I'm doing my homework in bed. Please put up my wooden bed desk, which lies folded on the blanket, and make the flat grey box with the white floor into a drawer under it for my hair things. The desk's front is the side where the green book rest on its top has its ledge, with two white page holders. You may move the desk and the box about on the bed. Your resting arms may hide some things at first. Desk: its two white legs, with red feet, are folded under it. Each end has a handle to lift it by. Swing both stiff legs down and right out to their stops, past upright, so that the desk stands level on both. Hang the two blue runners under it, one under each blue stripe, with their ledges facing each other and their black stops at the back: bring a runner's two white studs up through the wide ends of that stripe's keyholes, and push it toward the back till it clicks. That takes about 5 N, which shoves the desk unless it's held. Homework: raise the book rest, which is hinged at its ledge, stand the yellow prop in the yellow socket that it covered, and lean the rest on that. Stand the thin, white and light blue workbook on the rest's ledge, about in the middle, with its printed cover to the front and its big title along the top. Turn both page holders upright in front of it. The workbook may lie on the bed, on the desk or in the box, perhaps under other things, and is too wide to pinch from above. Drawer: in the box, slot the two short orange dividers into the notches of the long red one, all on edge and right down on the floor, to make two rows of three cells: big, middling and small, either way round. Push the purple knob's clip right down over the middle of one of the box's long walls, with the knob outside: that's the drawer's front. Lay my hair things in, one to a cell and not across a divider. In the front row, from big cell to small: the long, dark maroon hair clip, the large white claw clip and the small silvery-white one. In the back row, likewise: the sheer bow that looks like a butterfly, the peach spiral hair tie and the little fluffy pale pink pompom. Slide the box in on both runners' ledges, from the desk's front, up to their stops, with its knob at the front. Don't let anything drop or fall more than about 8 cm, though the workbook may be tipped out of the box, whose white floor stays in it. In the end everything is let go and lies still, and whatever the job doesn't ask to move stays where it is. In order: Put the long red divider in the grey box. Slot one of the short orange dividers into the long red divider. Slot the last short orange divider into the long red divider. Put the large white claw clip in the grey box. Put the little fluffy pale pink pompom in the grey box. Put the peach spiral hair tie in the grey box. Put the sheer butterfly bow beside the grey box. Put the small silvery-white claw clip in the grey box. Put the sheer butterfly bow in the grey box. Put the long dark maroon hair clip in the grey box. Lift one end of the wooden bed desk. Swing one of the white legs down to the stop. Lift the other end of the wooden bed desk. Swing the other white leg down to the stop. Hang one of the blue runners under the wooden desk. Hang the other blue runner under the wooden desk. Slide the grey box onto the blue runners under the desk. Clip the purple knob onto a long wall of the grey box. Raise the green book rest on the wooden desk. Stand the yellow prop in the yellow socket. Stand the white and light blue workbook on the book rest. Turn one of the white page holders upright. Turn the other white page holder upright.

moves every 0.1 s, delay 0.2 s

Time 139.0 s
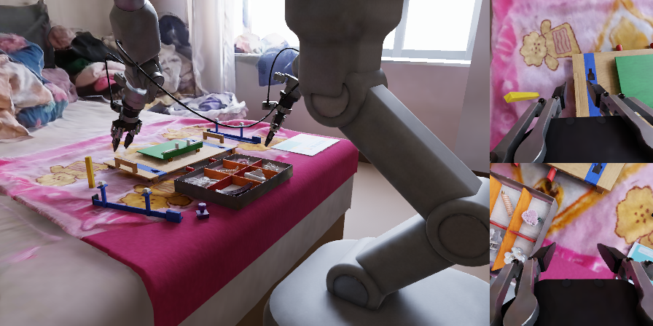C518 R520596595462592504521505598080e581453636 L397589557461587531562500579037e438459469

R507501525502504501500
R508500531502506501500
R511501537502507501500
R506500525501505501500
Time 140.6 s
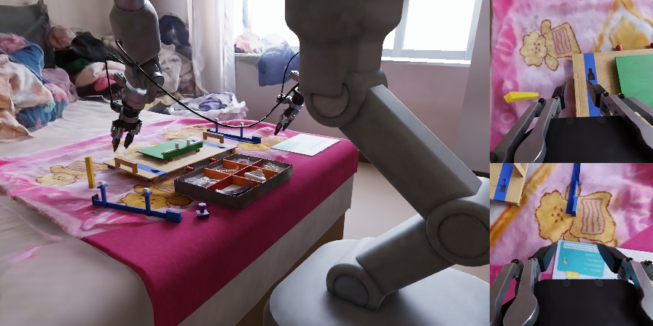C518 R535598640459588522549501587080e607450635 L397589557461587531562500579037e438459469

R505500521501504501500
R505500520501504501500
R505500519501503501500
R504500515501503501500
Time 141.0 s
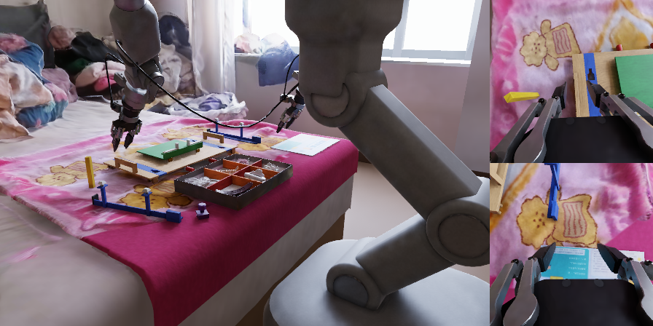C518 R538598650459588526555500584080e610451634 L397589557461587531562500579037e438459469

R503500512
R502500509
R501499509501502501500
R502499509
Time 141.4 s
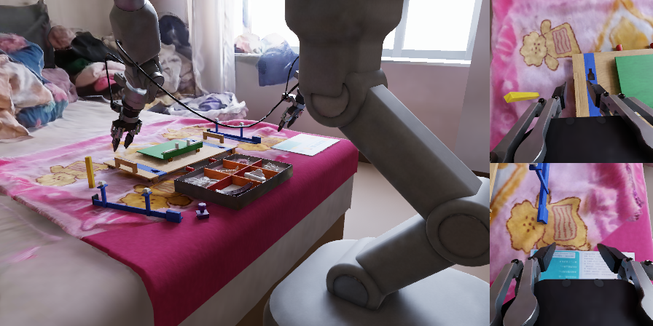C518 R539598654459587528557500582080e611451634 L397589557461587531562500579037e438459469

R502500507500502500500
R502500508
R500499505
R499499503
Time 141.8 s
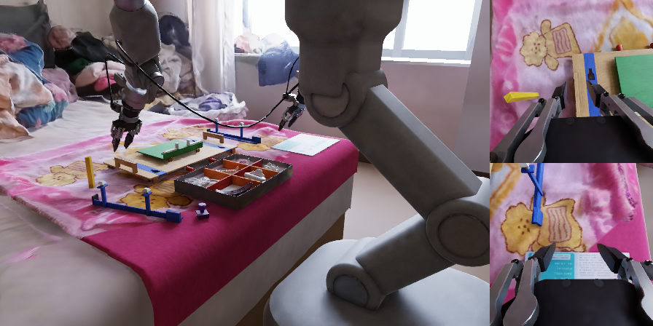C518 R541598657460587529559500581080e612451634 L397589557461587531562500579037e438459469

hold
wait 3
R498514501
R497530501500500501500
R500532499
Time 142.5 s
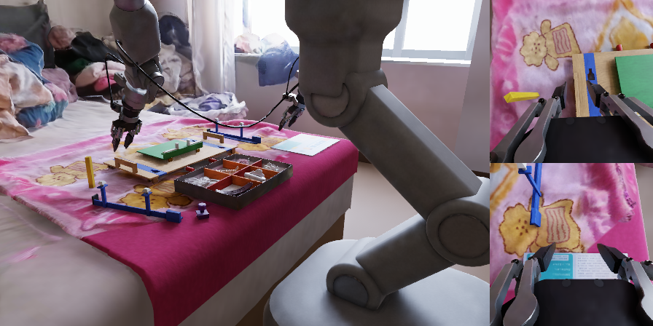C518 R540600658459586530559500581080e610453634 L397589557461587531562500579037e438459469

R503523500
R501515501
R508508495
R516503488
